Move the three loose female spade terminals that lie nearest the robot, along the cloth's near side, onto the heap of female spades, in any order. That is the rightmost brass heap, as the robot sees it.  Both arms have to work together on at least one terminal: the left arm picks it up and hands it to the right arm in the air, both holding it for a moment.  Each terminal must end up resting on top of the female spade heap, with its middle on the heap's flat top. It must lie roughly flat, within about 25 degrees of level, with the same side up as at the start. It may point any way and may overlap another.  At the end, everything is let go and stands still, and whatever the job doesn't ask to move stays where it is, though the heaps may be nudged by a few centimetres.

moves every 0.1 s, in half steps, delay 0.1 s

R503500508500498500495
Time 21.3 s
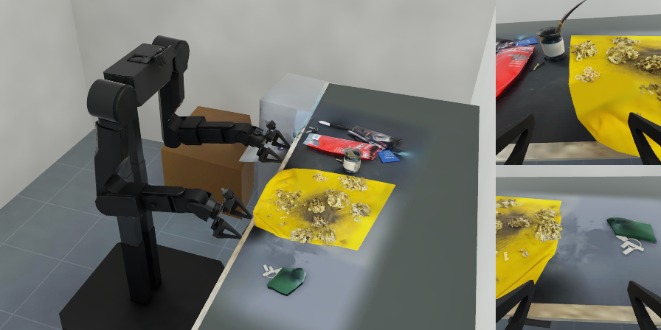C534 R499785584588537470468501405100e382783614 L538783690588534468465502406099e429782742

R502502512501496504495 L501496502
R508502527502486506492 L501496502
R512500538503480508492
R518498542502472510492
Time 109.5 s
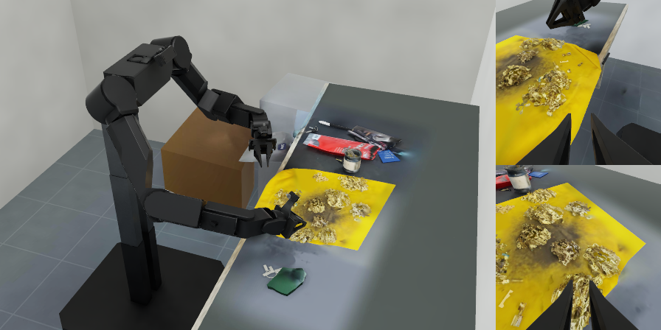C534 R544783588578544544549500413017e433747565 L516778662507543410400500492020e468761767

R466480478501506497500
R471484479501506497500
R466488478501504497500
R472494476
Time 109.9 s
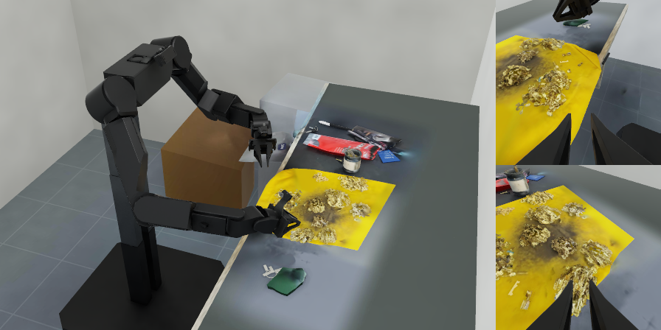C534 R540780585580542542546500411017e426749562 L516778662507543410400500492020e468761767

R476492481500504500500
R479492482500506500500
R477492483
R479496484
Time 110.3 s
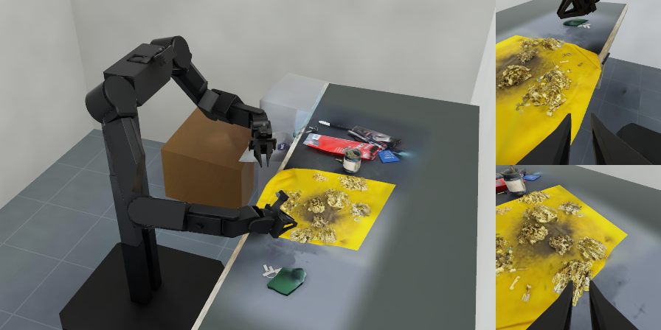C534 R537778583581543540544499410017e423749561 L516778662507543410400500492020e468761767

R481496484
R479496484502504499500
R479498484
R481500488
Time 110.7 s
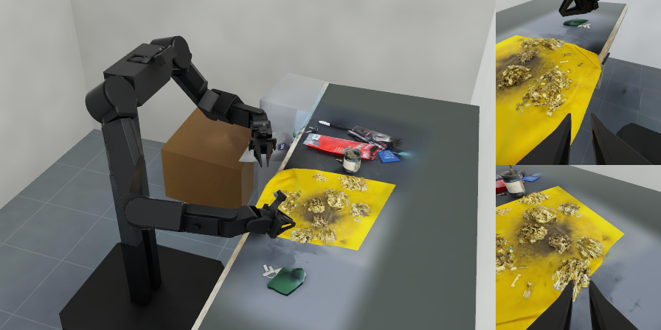C534 R536778582582542539543499410017e421749560 L516778662507543410400500492020e468761767

R485500488
R488498490
R488498490
R488500490
R488500490
R488500490
R488500490
R488500490
R488500490
R488500490
R490502491
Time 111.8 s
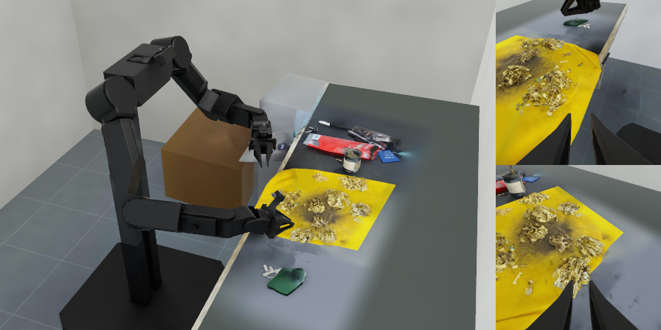C534 R535778581582542539543500410017e419749560 L516778662507543410400500492020e468761767

R495500498
hold
hold
hold
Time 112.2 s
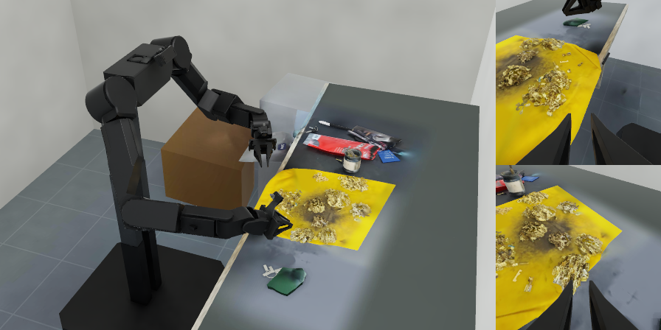C534 R534778580582543537542499409017e419749560 L516778662507543410400500492020e468761767

hold
R502504506491502503500
R506506511482502504500
R514506531474500505500
R520514548469500509500
R532512576471496508500
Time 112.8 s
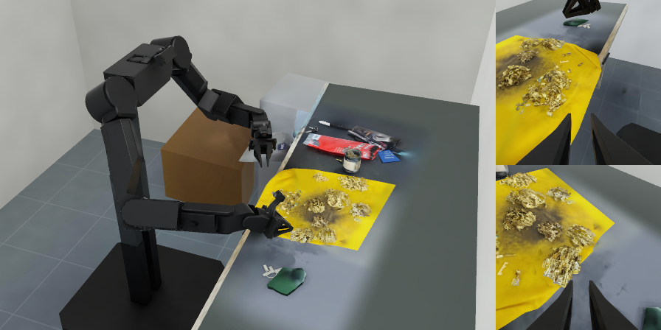C534 R535781579580554524538485409017e420750561 L516778662507543410400500492020e468761767

R541510594474494505500
R535500579485494501500
R532492558485494501500
R531496538479498501500
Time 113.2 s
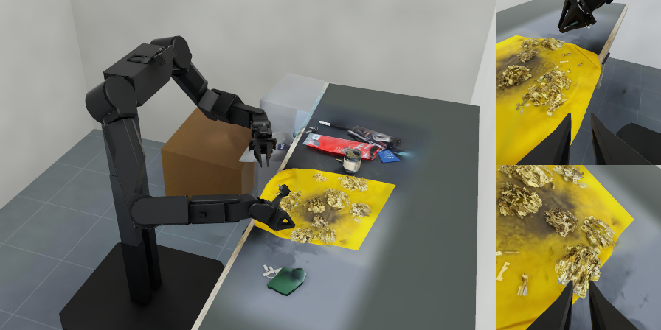C534 R538787589576563516540474412017e425752566 L516778662507543410400500492020e468761767

R532498546484498502500
R526498548490496502500
R522500537485496501500
R518500521482498502500
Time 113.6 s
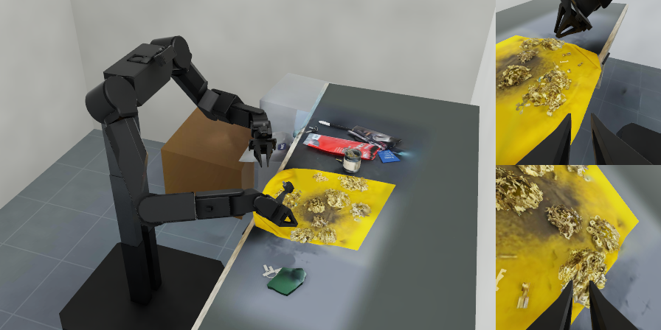C534 R540790593574567507540465415017e429753568 L516778662507543410400500492020e468761767

R518498525484498502500
R520494527487498500500
R520496527485498501500
R520496520482498502500
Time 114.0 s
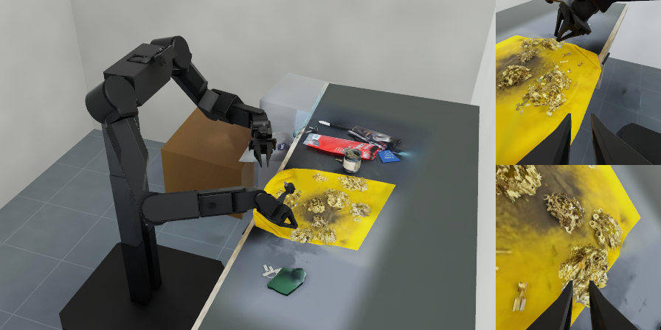C534 R540792593572570498541457420017e431753569 L516778662507543410400500492020e468761767

R517496524490496502500
R518494521
R516492515
R516490515
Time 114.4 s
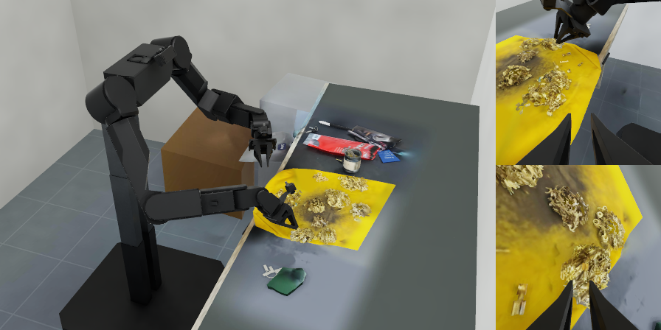C534 R540794594570571496542454422017e433753570 L516778662507543410400500492020e468761767

R517488517
R517488517
R517488517
R514490514
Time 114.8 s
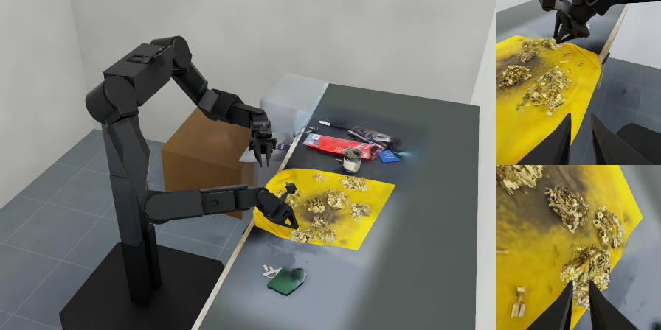C534 R541793596571571496542454422017e434752571 L516778662507543410400500492020e468761767

R507494506
hold
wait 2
R506500498
R507500495
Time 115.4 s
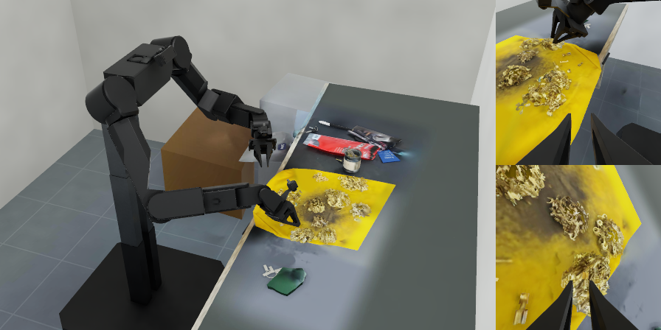C534 R542792596571570496542453422017e435752571 L516778662507543410400500492020e468761767

R507502495
R506504498
R504508499
R504508499
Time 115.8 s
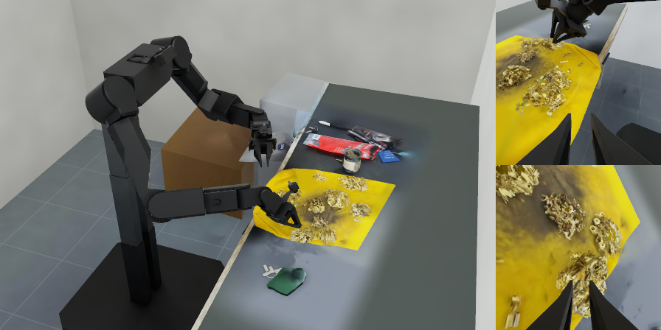C534 R543793595571570496542453422017e435752571 L516778662507543410400500492020e468761767

R504506499
R504504500
R504502500
R504502500
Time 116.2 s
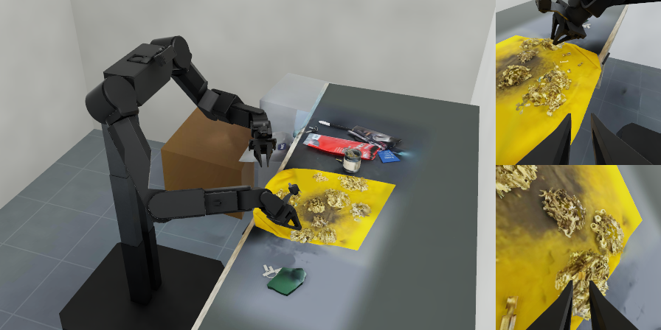C534 R543794594571570496542453422017e435752571 L516778662507543410400500492020e468761767

R504502500
R502504499
R502504499
R502506499
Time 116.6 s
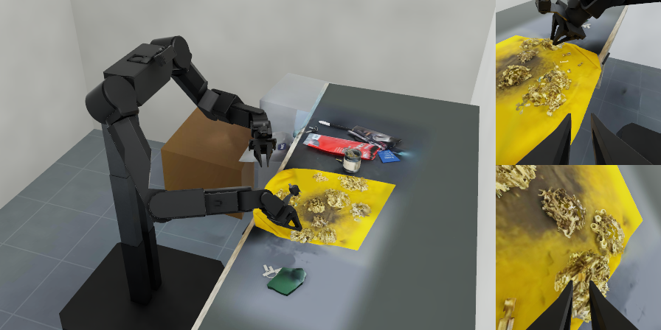C534 R544795594571570496542453422017e436752571 L516778662507543410400500492020e468761767

R502504499
R502504499
hold
hold
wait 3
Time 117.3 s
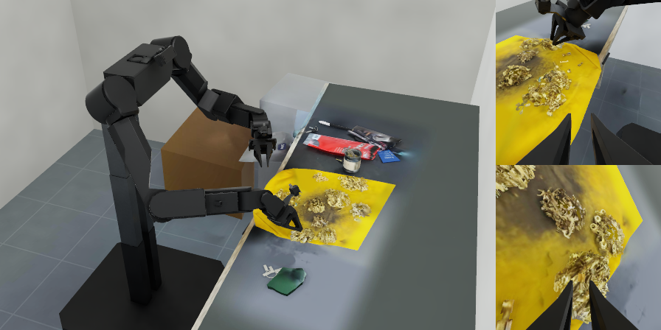C534 R544795594571570496541453422017e436752571 L516778662507543410400500492020e468761767

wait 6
R498502501500500500495
R499500503500500500495
R499500503500500500494
R498500501500500500495
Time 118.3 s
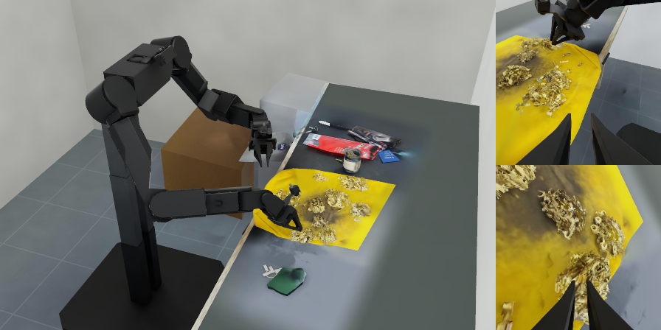C534 R544795594571570496542453422010e436752572 L516778662507543410400500492020e468761767

R498500501500500500495
R497500499500502500495
hold
hold
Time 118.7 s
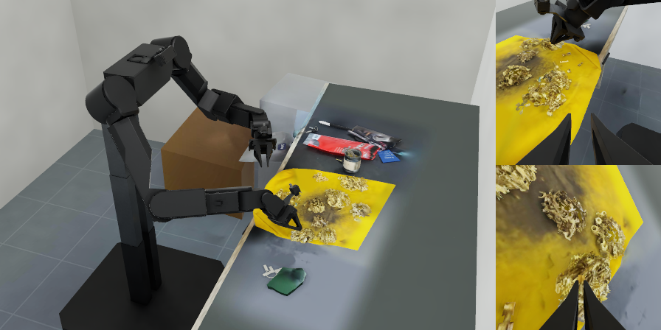C534 R544795594571570496542453422005e436752572 L516778662507543410400500492020e468761767

R498498501500500500506
R499494503
R499488503
R498482505
R498480505
R499482503
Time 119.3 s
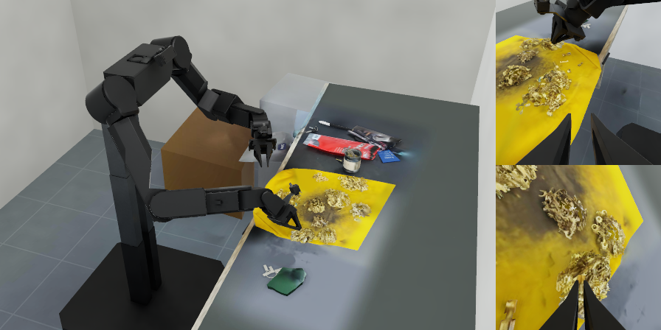C534 R544794595571571495542453423005e436752572 L516778662507543410400500492020e468761767

R500488500
R499490498
R499492498
R499492498
R499492498
R499492498
R499492498
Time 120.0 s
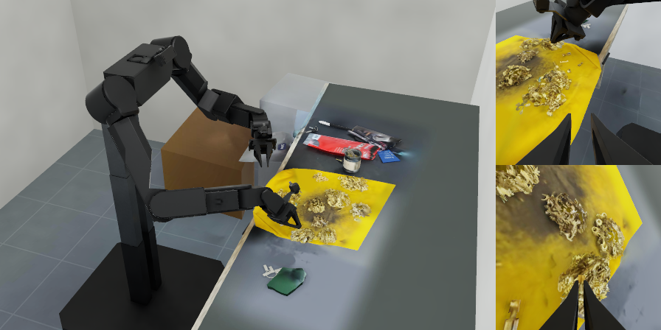C534 R544794595571571496542453423005e436752572 L516778662507543410400500492020e468761767

R499492496
R499494496
R499496496
R498498494
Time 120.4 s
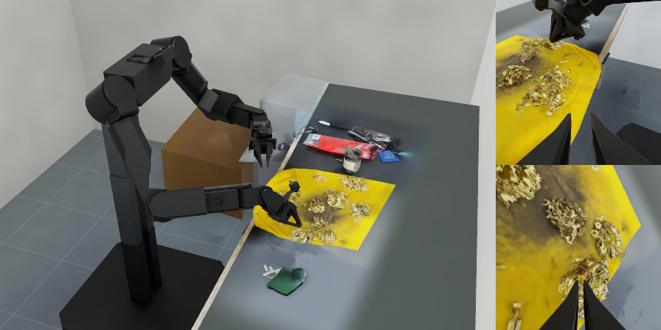C534 R544793596571570496542453422005e436752572 L516778662507543410400500492020e468761767

R500498494
R500500494
R498502494
R497502492
R499500492506498504500
R499500492509496507500
R503496480512496510500
R507490472516496513500
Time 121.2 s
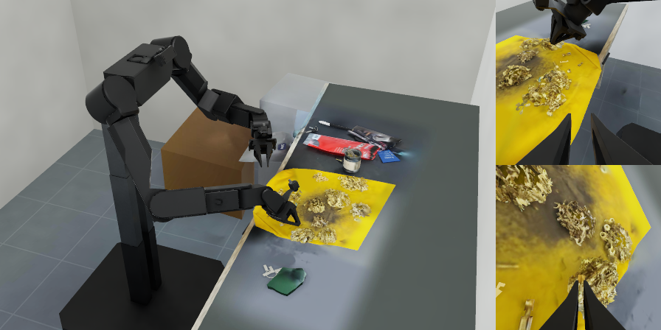C534 R543793599567574507548463421005e437751571 L516778662507543410400500492020e468761767

R510488462516498513500
R508492463516498515500
R504502464517498517500
R505504468516496515500
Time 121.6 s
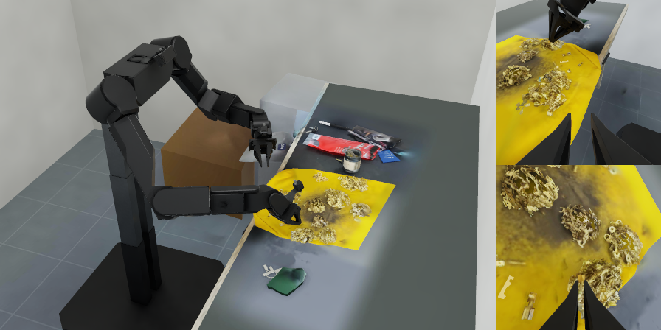C534 R543792597558578521556480420005e441746569 L516778662507543410400500492020e468761767

R508504469516496515500
R509502478517496517500
R511502483514498514500
R512500498514498510500
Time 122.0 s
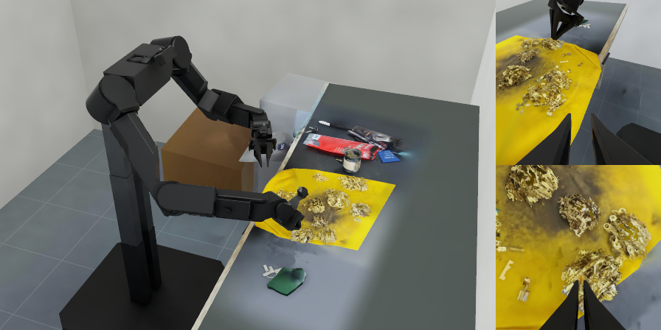C534 R543792592549581532561495421005e445741568 L516778662507543410400500492020e468761767

R508502505509500507500
R509504501
R508498505
R510494509
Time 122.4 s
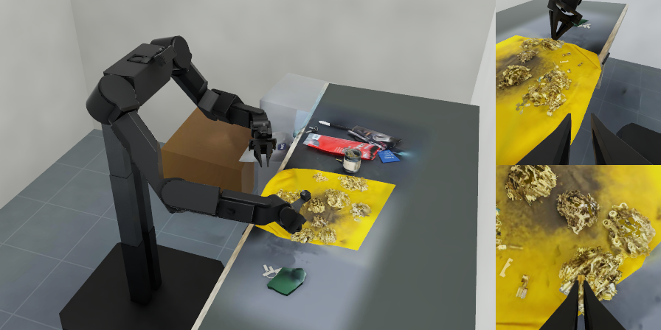C534 R543794592545582535561500421005e447739569 L516778662507543410400500492020e468761767

R510492509
R510492509
R510492509
R510494509
R507494508
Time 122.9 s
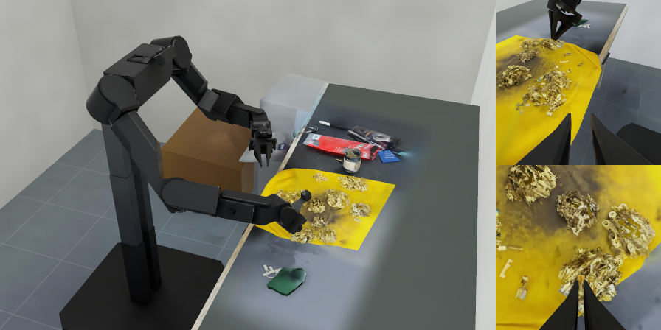C534 R544793593546581536561500421005e447739569 L516778662507543410400500492020e468761767

R503498503
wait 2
R500502500
R502504499
R501508497
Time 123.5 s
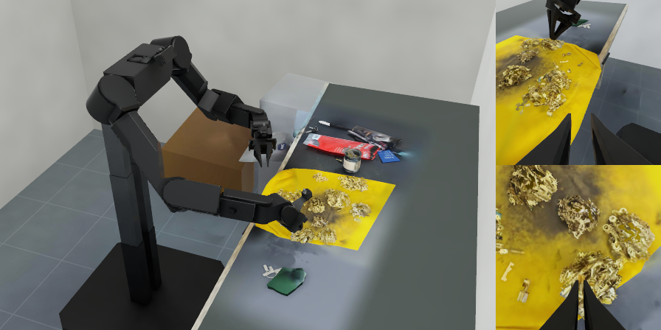C534 R544793593546581536561501421005e448739570 L516778662507543410400500492020e468761767

R501508497
R501506497
hold
hold
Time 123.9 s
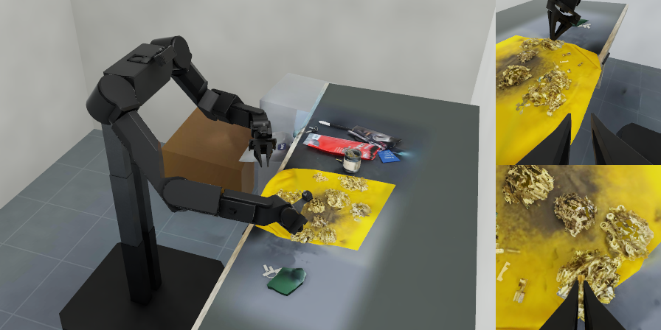C534 R544794592546581536560501420005e448738570 L516778662507543410400500492020e468761767

hold
R501502504
hold
hold
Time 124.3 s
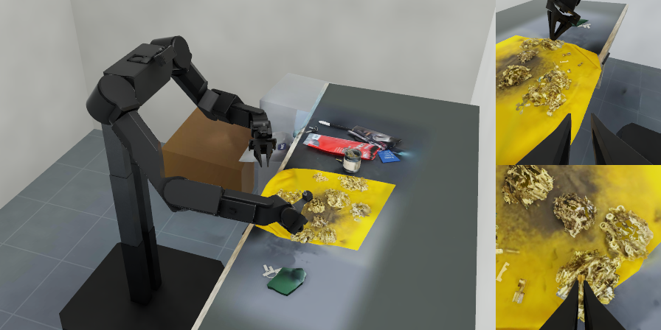C534 R545794592546581536561501420005e448738570 L516778662507543410400500492020e468761767

hold
hold
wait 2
R500500500500500500514
R500500500500500500506
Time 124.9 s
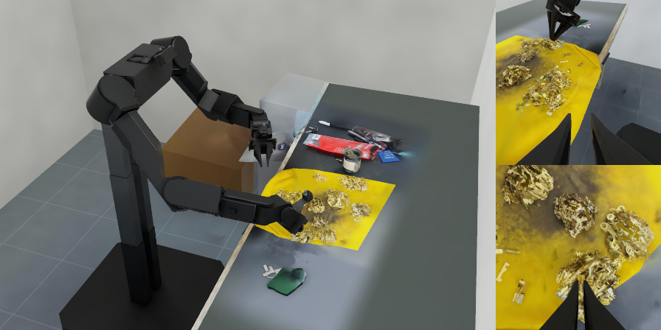C534 R545794592546581536561501421009e449738570 L516778662507543410400500492020e468761767

hold
hold
hold
hold
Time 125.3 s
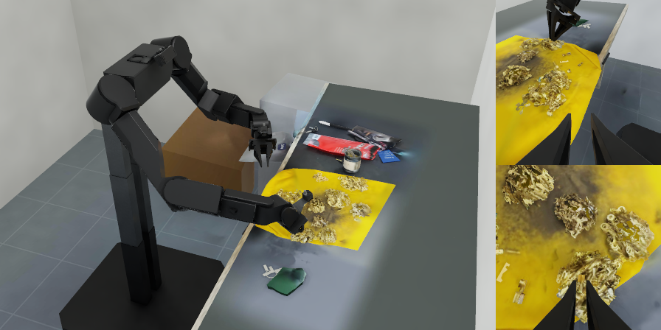C534 R545794592546581536561501421010e449738570 L516778662507543410400500492020e468761767

hold
R498496501
R498492501
R500480500
R500468500501502497500
R494456489500510496512
R486450484500512496512
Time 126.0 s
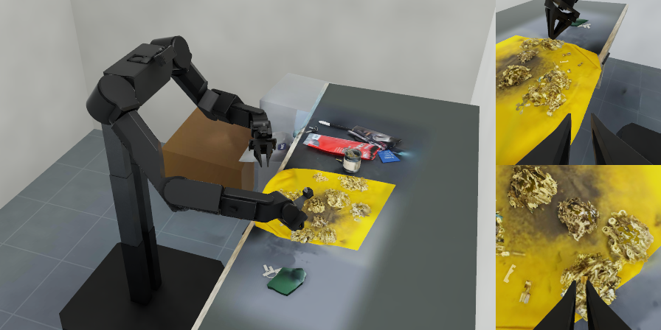C534 R546788594547582534559500419015e447739569 L516778662507543410400500492020e468761767

R463460463501514497507
R447484455502518499500
R454498462500512500500
R460496472500508500500
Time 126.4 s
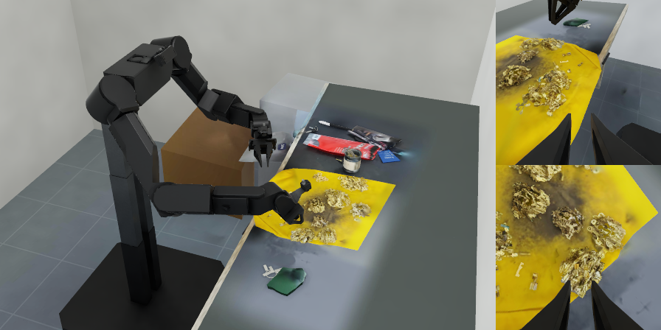C534 R540782588551581529551499414022e440741565 L516778662507543410400500492020e468761767

R469488475502510499500
R466492472502508499500
R468504471501506502500
R471504474501506502500
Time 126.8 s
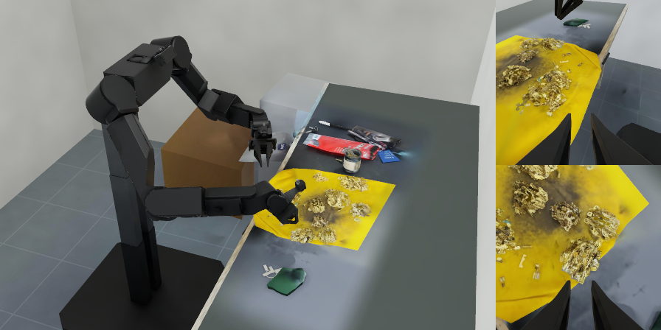C534 R537779586552581528547499412022e435743563 L516778662507543410400500492020e468761767

R475502477500508500500
R474502476498506501500
R475506479
R479504478501506502500
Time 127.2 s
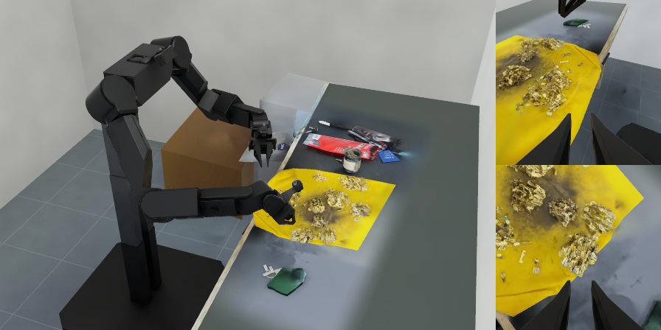C534 R535778584553580526545499411022e433744562 L516778662507543410400500492020e468761767

R476506477501506502500
R475506479
R477508479
R481506484
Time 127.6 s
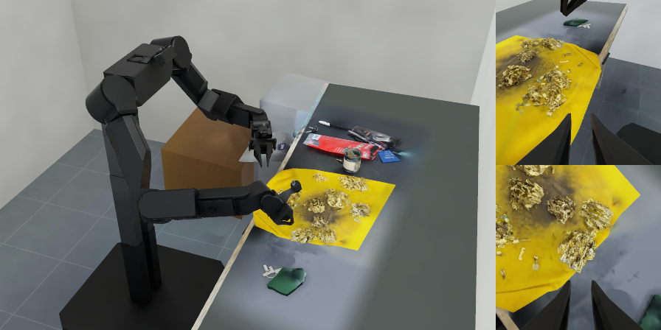C534 R534777583554580525544499410022e431744562 L516778662507543410400500492020e468761767

R484508485
R484508485
R484510485
R483510483
R483510483
R483510483
R484510485
R484510485
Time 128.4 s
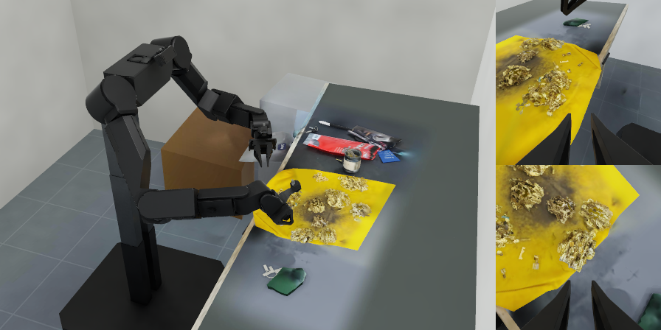C534 R534777583554580525544499410022e431744561 L516778662507543410400500492020e468761767

R489508487
R492504490
R493504492
R492504490
R492504490
R492504490
R493504492
R492504490
R493504492
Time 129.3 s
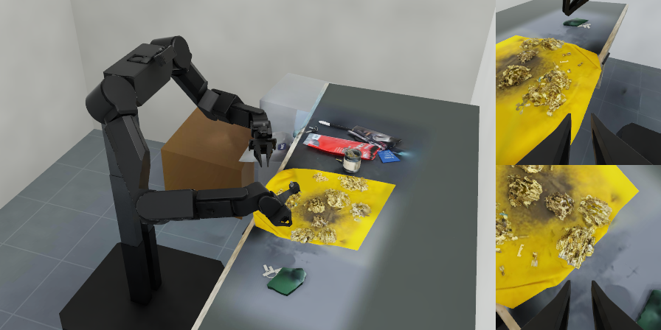C534 R533778582554581525543499410022e430744561 L516778662507543410400500492020e468761767

R493504494
R493504494
R493504494
R494504496
hold
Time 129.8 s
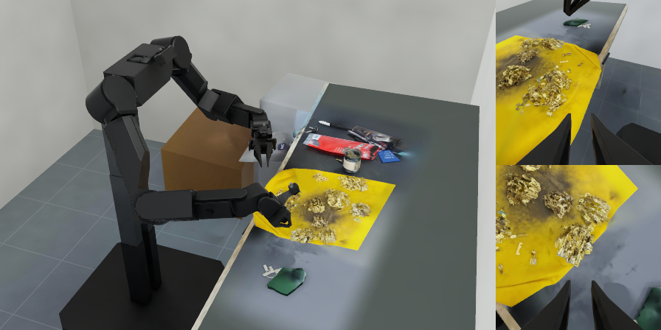C534 R532778581553581525543499410022e429744561 L516778662507543410400500492020e468761767

hold
hold
hold
hold
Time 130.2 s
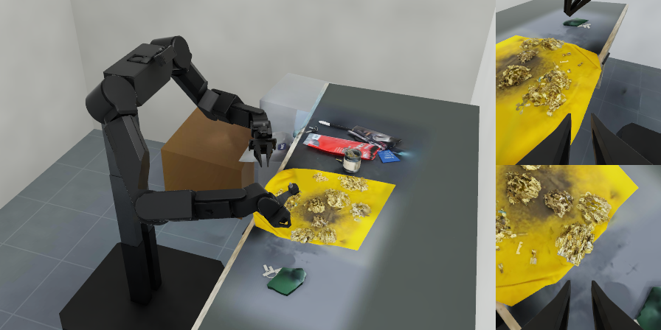C534 R532778581553581525543499410022e429744561 L516778662507543410400500492020e468761767

hold
hold
hold
hold
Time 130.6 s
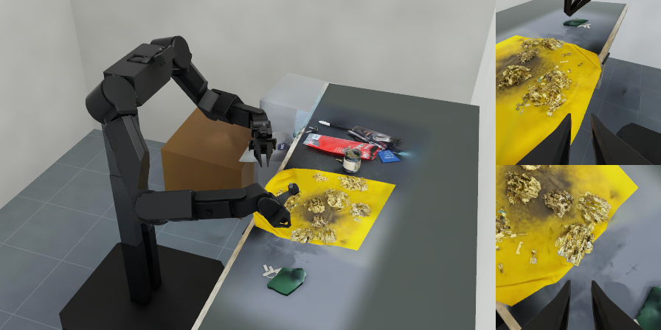C534 R532778581553581525543499410022e429744561 L516778662507543410400500492020e468761767

hold
hold
hold
hold
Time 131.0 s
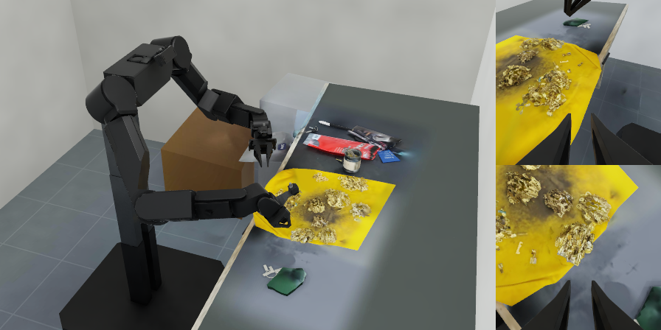C534 R532778581553581525543499410022e429744561 L516778662507543410400500492020e468761767

done
